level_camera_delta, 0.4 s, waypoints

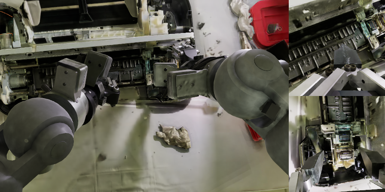R 73 800 164, -29 92 26, -10 -30 95, 60. L -38 802 154, 33 82 46, 92 -18 -35, 0. Camera 869, 2 99 13, 100 -2 0

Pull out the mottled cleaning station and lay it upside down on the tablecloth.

R491543515500500500499 L497527499500500500500
